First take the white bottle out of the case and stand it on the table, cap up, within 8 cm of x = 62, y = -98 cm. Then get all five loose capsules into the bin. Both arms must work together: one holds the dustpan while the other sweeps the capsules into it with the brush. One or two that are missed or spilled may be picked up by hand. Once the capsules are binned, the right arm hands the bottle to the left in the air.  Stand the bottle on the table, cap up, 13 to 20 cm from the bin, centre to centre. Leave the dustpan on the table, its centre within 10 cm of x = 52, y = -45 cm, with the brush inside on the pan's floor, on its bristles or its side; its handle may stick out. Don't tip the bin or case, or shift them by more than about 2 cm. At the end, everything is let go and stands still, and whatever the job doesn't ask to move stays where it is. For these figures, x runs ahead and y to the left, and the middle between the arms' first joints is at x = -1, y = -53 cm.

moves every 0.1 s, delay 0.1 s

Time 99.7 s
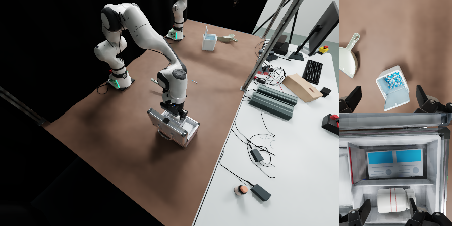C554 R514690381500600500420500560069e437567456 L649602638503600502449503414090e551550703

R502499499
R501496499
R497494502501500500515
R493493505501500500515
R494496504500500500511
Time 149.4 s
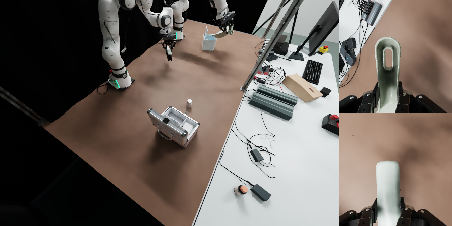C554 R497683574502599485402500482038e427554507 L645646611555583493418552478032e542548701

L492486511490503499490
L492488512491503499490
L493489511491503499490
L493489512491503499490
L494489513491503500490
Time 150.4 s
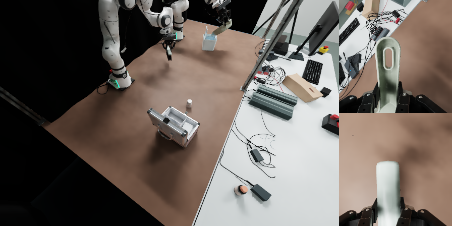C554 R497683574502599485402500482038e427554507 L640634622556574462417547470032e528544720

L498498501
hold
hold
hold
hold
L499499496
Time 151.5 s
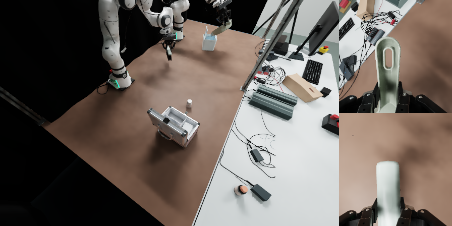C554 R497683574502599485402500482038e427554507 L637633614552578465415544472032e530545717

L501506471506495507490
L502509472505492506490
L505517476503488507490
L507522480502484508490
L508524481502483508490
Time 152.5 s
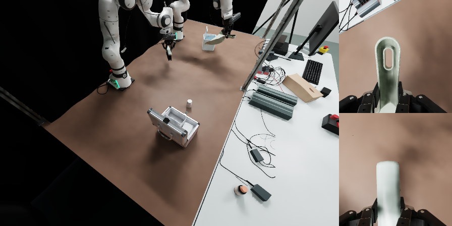C554 R497683574502599485402500482038e427554506 L641652591536593493426524437032e550555687

R506500495500499500490 L506524480502483508490
R511500491500497500490 L506524479502483508490
R516500488500497500490 L507523479502483508490
R517500488500497500490 L507523480502483508490
R517500488500497500490 L501521483501483507490
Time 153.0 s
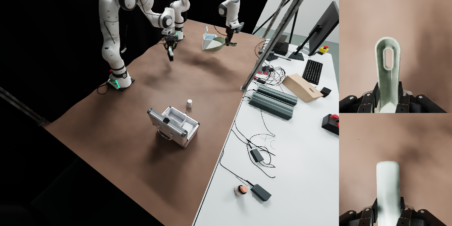C554 R502683570503599484402500479038e428554506 L643665581522597505446516417032e560568672

R517500487500497500490 L494520484500483505490
R517500487500496500490 L483517489498482503490
R517501488500496500490 L478517492498482502490
R517500488500497500490 L474517495497483501490
R517500487501497500490 L474517495497483501490
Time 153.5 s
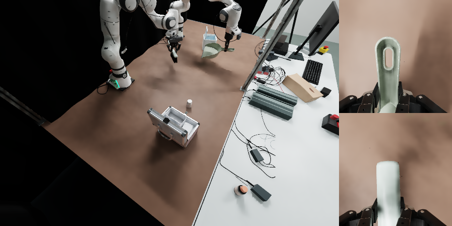C554 R511683563504599484404499472038e431556504 L634676574511599508478510403032e563576665

R517500487501496500490 L473517496497483501490
R517500487500496500490 L474517496497482501490
R517500488500497500490 L474518495497482501490
R517500488500497500490 L474517495497483501490
R516500486500497500490 L474516495497483501490
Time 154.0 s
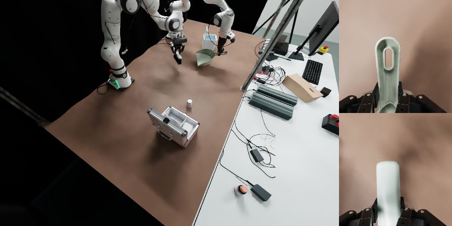C554 R520683556505599484406500467038e434557502 L620685571507600506510505401032e558575663

R517500487500497500490 L473517495497483501490
R517500488500496500490 L473517495497483501490
R516500488500497500490 L476516495497484501490
R510500492 L486509497498490500490
R509499493500498500490 L491508498499493500490
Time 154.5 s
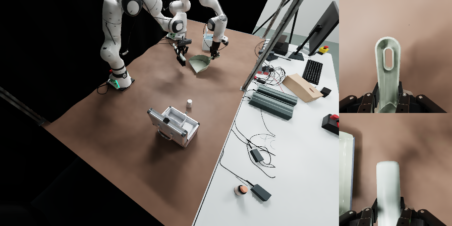C554 R528683550506599484407500462038e437559500 L607693567504600502536500407032e554574662

R510499493500497500490 L492510497499493500490
R511500491 L489513496499494500490
R510500492500498500490 L494511496499497500490
R508500495 L499507497
R506499495501498500490 L501506497
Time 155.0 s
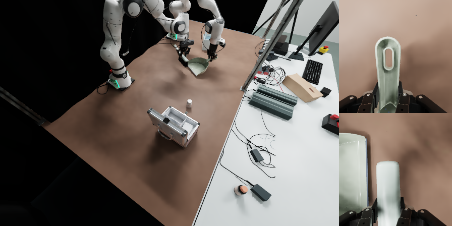C554 R533683546507599484409500459038e439560499 L604698566504600501543499410032e553575660

R506500495 L499507496
R505500496 L498507497
R505500498 L498506497
R505499497500499500490 L499506497
R504499497 L500504497
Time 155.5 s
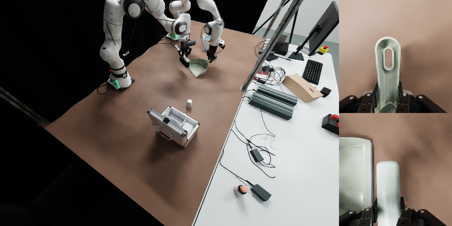C554 R536683544507599485409500458038e440560498 L603700565504600501543499410032e553577659

R502499498 L500502498
R500500500
hold
hold
L500501500500499501531
L500501500500499501531
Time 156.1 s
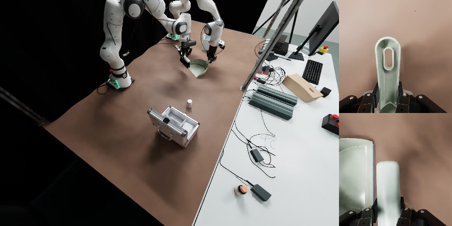C554 R536683544507599485410500457038e440561498 L603701564503600501544499410032e554577658

L501500500500500501531
L500500500500501500523
L500496500500500500514
L500491500500500500505
R504502500 L501479501
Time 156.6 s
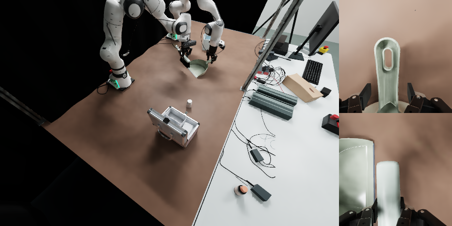C554 R536683544507599485410500457038e441561498 L603700564503600501543499410064e554577659

R508503501 L500470502
R519508501 L503466503502497498500
R527512501 L506468505503494497500
R532514502 L509470506505491495500
R531514503500499501490 L511470507507488493500
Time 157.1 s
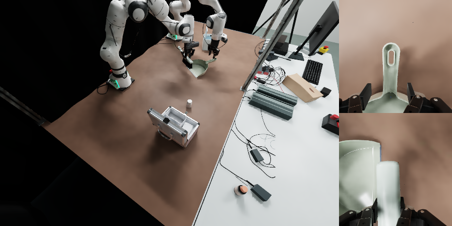C554 R544687544507599486410500457038e447566498 L605685565506600504549500413063e551572662

R531512503 L513469507508487492500
R532512502 L512469506507487492500
R532513503 L514471506507487493500
R530513503 L514471506507487493500
R524513503 L513471505507488493500
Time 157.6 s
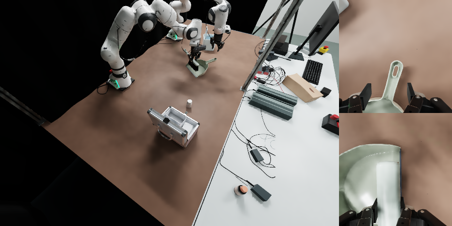C554 R562694546506599486410500456038e459580501 L612668569516597520571503429063e548573660

R517513502 L511473505507489493500
R510509502 L508482504505493496500
R506507502 L506486502504494497500
R504506502 L507488503503494496500
R503507502 L506486502503495496500
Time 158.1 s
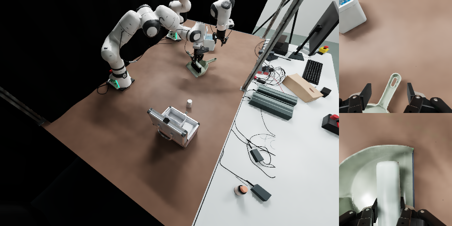C554 R567700547506599486410499456038e463588503 L616658571521593531580502441063e548578656

R503506501 L504489502502496497500
R503504501 L504492502502496498500
R503503501 L503494501502497499500
R502504501 L502494501502498499500
R502504501 L503494501501497499500
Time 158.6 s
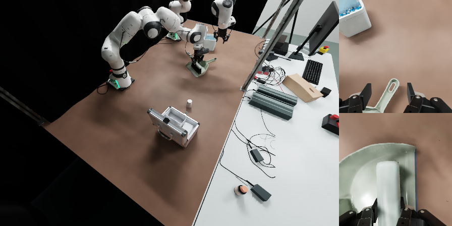C554 R568702547506599486410499456038e464590504 L617654572522591536584501446063e549581654

R503504501 L504493502501497498500
R503504501 L503494501502498499500
R502502501 L501497500
hold
hold
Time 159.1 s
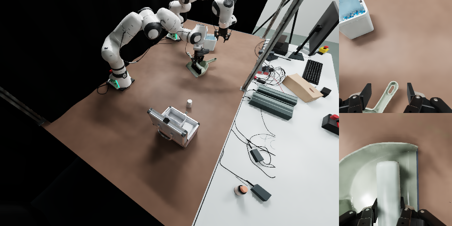C554 R568703547506599486410499456038e465591504 L619651572522590538586501448063e550584652

hold
hold
hold
hold
hold
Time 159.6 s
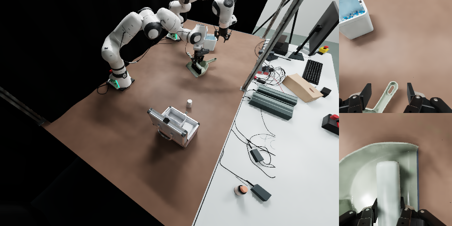C554 R568703547506599485410499456038e465591505 L619651572522590538586501448063e550584652

R500501500500500500526
R500501500500500500526
R500501500500500500526
R500500500500500500518
R500493500500500500508
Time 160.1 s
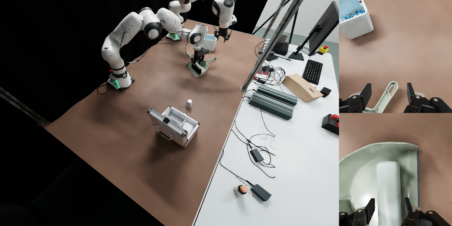C554 R568703547506599485410499456064e464590504 L619651572522590538586501448063e550584652

R500486500
R497468496
R495455493
R490457479
R487468467499500501500
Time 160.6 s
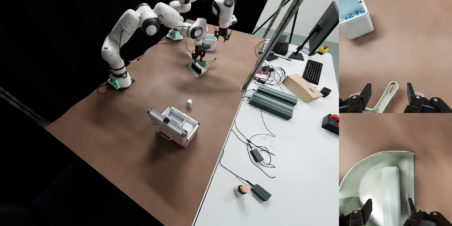C554 R568689545507599485410500456064e461585503 L619651572522590538586501448063e550584652

R487489462497501500500
R489497467495502498500
R489504471493502497500
R489505470492502497500
R490505469492502497500
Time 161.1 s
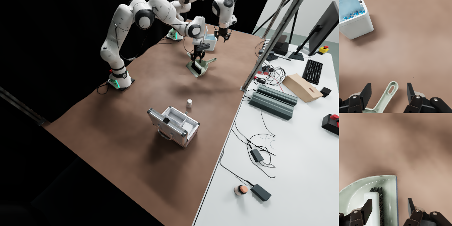C554 R563685525509596475409498460064e454574498 L619651572522590538586501448063e550584652

R490505469492502497500
R490505469492502497500
R490504469492502497500
R491504469493502497505
R490505469493502498505
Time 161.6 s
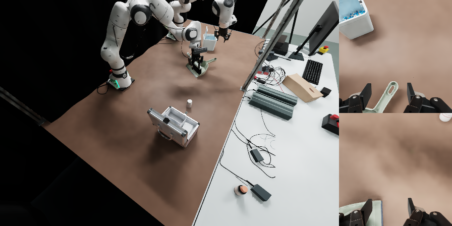C554 R559687509512591462407497464065e451569497 L619651572522590538586501448063e550584652

R490504469492502498505
R490504470492502497500
R490504470492502497500
R490505468493502497500
R491505469492502497500
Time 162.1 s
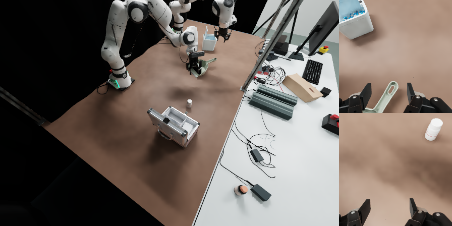C554 R554689494514585450405496468070e449567497 L619651572522590538586501448063e550584652

R490504470492502497500
R490504470492502497500
R490503469493502497500
R491504469493502497500
R490504470492502497500
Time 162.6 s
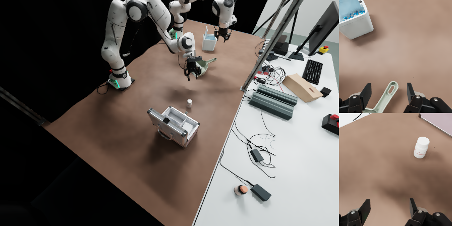C554 R550692476515576437404497473070e448567496 L619651572522590538586501448063e550584652

R491504470492502497505
R490505470492502497505
R491505469492502498500
R491506469492502498500
R491505470492502497500
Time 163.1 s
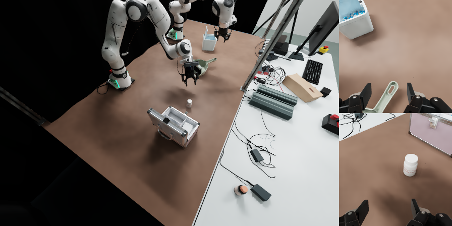C554 R546694461516567427403498477075e449567496 L619651572522590538586501448063e550584652

R491505470492502497500
R491506471493502498500
R493507474495501498500
R495506483497501498500
R495506487498500499500
